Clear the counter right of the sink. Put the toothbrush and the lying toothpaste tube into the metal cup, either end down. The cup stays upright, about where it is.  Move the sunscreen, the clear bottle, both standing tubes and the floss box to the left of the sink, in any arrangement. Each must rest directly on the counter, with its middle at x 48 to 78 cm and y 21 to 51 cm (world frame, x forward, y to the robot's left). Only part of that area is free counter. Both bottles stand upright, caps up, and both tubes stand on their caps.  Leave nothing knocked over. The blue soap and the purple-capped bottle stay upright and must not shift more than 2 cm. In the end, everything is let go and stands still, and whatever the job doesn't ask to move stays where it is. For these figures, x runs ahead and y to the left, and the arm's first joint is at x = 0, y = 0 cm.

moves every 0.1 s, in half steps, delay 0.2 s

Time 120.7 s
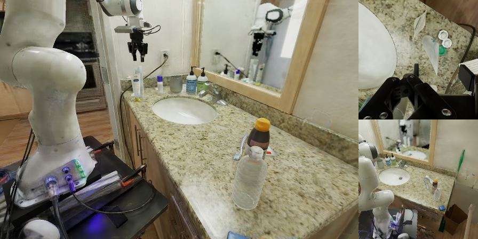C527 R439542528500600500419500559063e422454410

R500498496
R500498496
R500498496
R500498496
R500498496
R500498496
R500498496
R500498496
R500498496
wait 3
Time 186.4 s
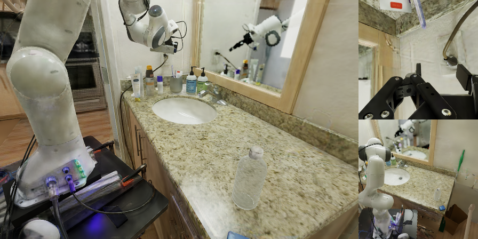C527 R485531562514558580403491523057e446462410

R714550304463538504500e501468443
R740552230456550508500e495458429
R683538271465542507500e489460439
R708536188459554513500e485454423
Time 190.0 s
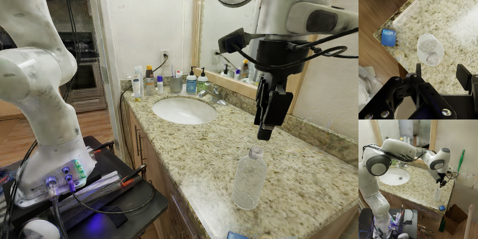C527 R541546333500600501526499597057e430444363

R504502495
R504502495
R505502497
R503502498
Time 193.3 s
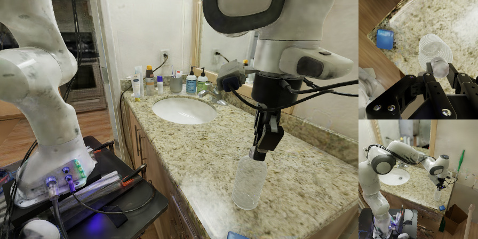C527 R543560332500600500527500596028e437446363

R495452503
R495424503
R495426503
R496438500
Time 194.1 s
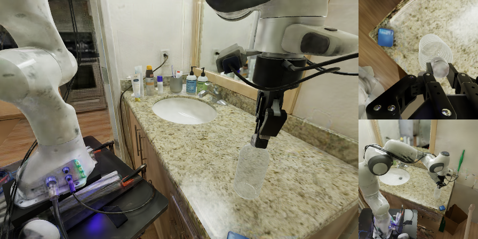C527 R542552333502600501527498596028e432445363

R498484497
R501486497
R499492498
R500496500
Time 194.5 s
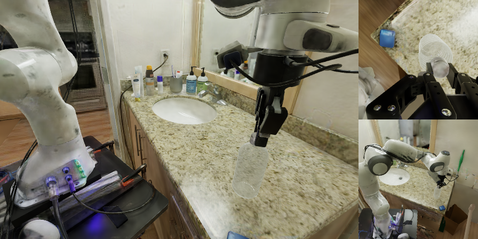C527 R542551333500600501526499597028e432445363

hold
hold
hold
hold
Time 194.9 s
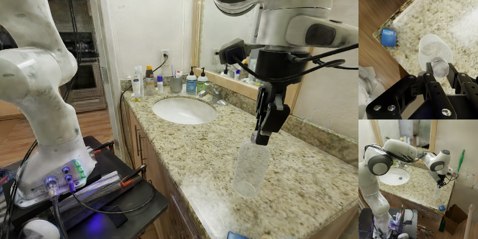C527 R542550332499600500526500597028e432445363

hold
hold
R504500519500496500490e499500503
R519502568500482500490e504500511
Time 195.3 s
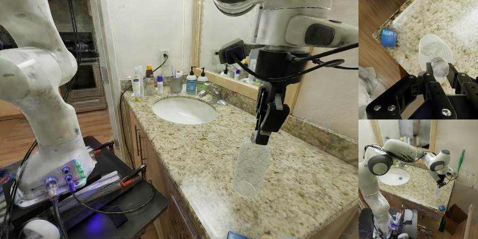C527 R542550333499600500526500597028e432445363

R539502644499462498490e512502523
R549502736497440499490e517504541
R545502820497418499490e522506557
R530504747497436499490e522506545
R506508785498426501490e524510556
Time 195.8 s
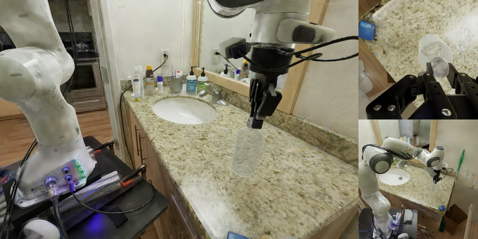C527 R546550355500600500508500600028e433445367

R469512825497412502490e524512567
R474512750498430501490e523512554
R426514811498416501490e517514569
R449514700498442501490e517512548
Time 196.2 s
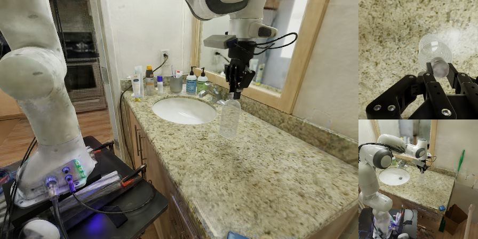C527 R545549403501600499470501595028e434445375

R395514758498424501490e507514563
R330514805498406501490e495514575
R359512744499424503490e497514562
R303512763499418503490e488514570
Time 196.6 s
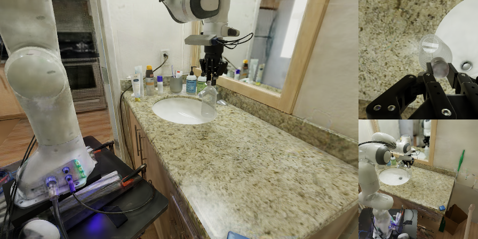C527 R530550444501600499438502578028e433446383

R375512658499444503490e498512548
R330512673499434503490e489514553
R292512674499426503490e480514556
R336512635499442503490e486512548
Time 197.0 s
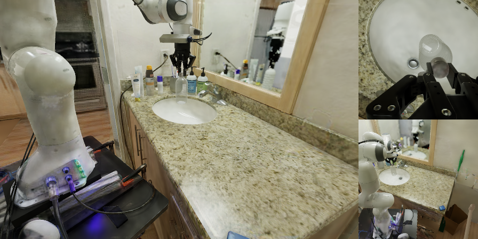C527 R501550481501600499413502550028e429447391

R319512626499444503490e481514546
R345510596499450503490e484512540
R383510574499460503490e490512534
R433510547499472503490e497510527
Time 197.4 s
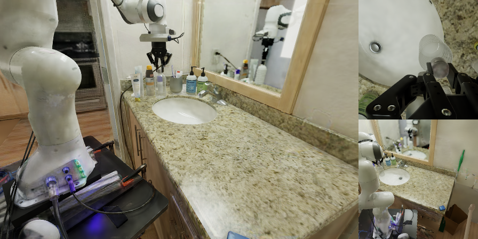C527 R470550502501600500402501522028e425448396

R478510525499484503490
R507512512499490503490
R517512509499494503490
R514510508499494503490
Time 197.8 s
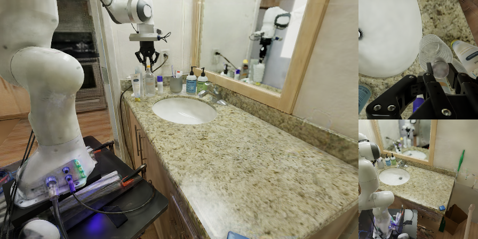C527 R457550509501600500400501510028e423448399

R512510509
R510510508
R506508506
R500504504
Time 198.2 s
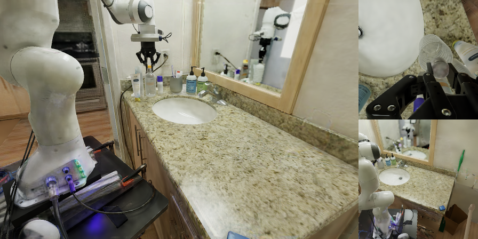C527 R458551509501600500400501508028e423449399

hold
R496496500
R495496499
R495496499
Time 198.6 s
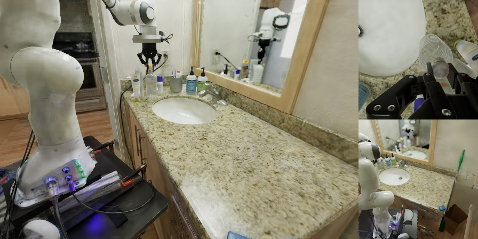C527 R459552510501600499400501507028e424449401

R495498499
R496498498
R496498498
R496498498
R496498498
R498498497
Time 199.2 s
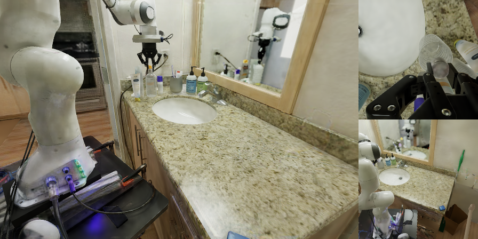C527 R459552510500600499400500507028e424449401

R498498497
R498498497
hold
hold
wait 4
